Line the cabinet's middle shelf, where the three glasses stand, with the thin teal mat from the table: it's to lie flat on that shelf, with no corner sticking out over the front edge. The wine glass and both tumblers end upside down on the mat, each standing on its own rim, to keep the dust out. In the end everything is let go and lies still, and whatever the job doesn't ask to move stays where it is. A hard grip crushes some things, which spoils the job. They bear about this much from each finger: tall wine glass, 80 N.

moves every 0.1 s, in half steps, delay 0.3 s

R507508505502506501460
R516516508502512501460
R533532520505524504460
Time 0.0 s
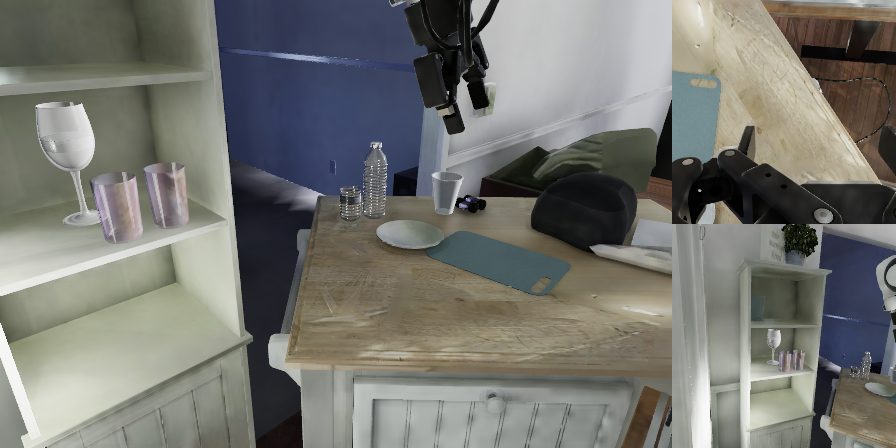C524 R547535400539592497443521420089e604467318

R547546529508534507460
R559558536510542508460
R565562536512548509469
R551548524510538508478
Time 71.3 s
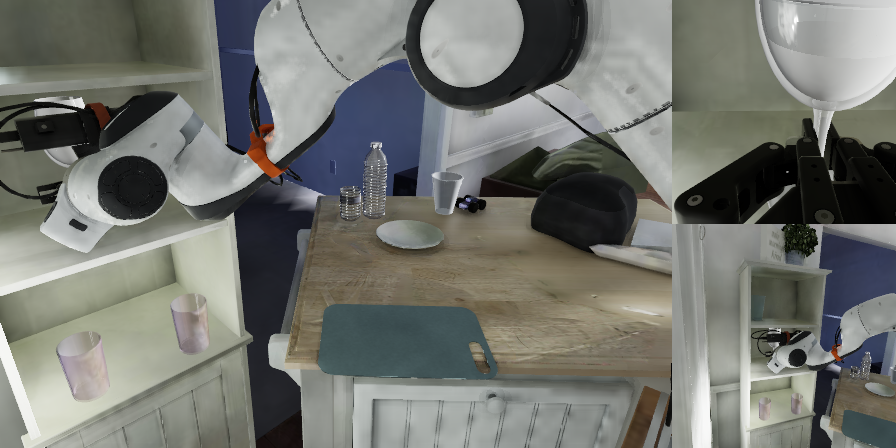C524 R393564429438524574577500564010e535505354

R563484445504502506490
R561482444506502507490
R562482441506502507490
R566482431506502507490
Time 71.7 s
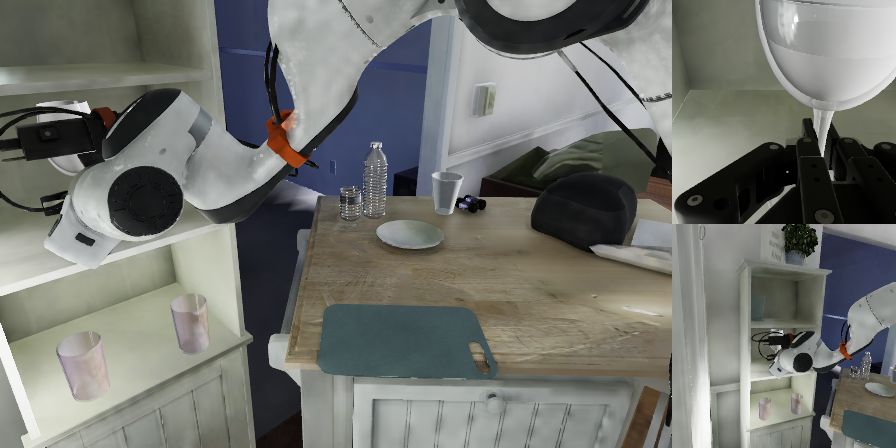C524 R401564417438525574577499564010e540495349

R550482444505500509490
R551478443505500509490
R553476441505500509490
R558476435505500509490
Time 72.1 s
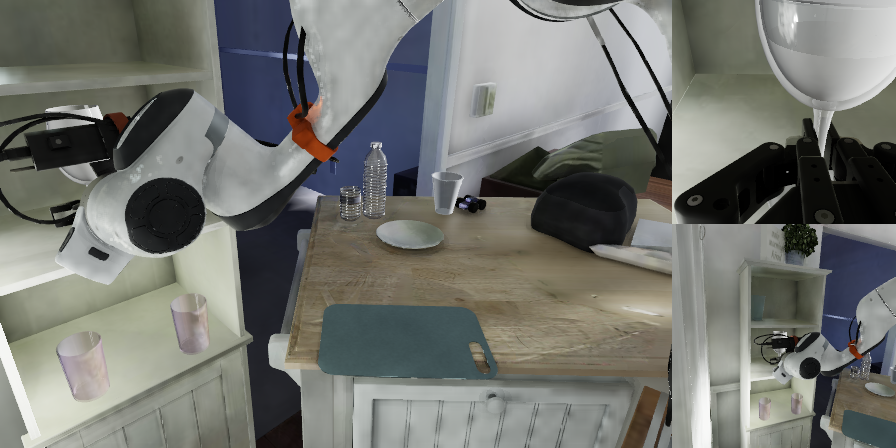C524 R410564408439525575577498564010e546487344

R544476449505500509490
R547478446505502509490
R551480443503502510490
R558484435503502510490
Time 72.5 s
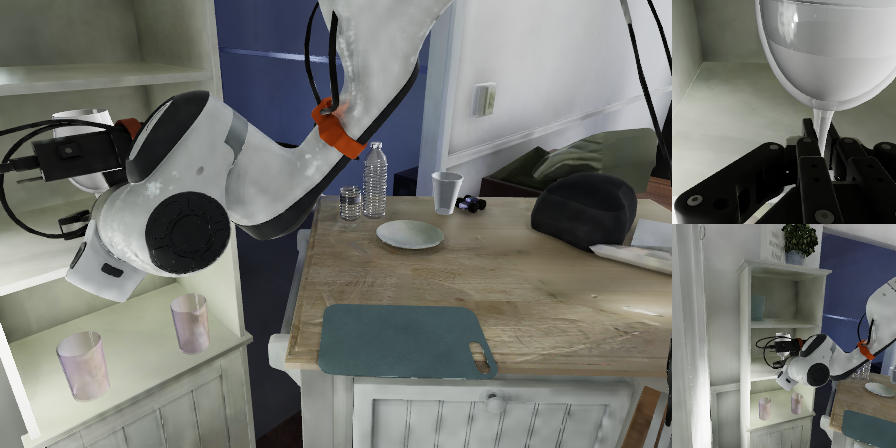C524 R417564399439525575577498564010e552482340

R544484449503502510490
R540506460503504510490
R536528469501504509490
R533550472501504509490
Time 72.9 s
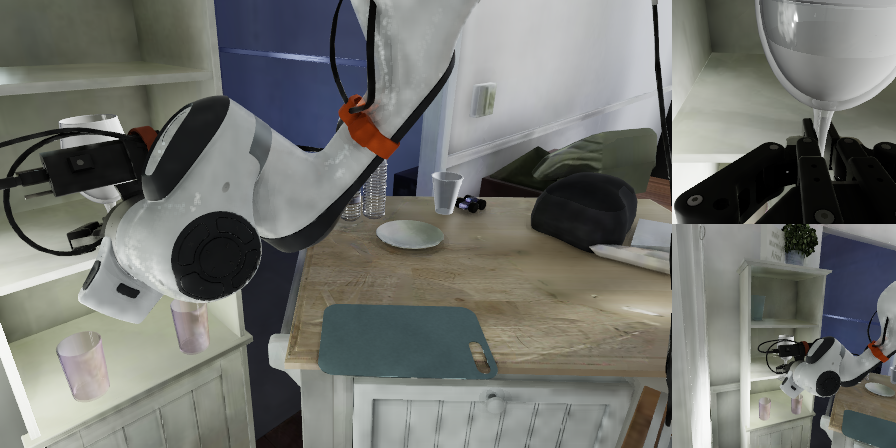C524 R425565390438524574576497565010e557478336

R521566480501502509490
R506572490503502510490
R493580497502500512490
R480560503502498512490
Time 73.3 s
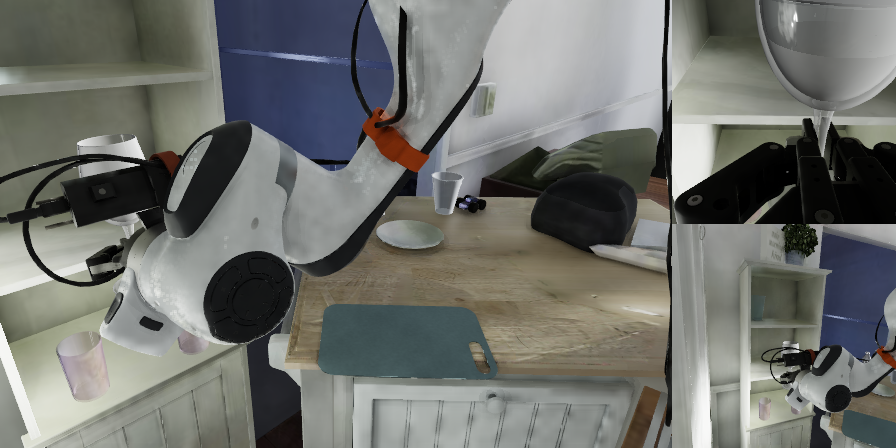C524 R432571384439525575577497564010e559476334

R475564503502498512490
R473566502504498512490
R473576502504498512490
R472560500504496512490
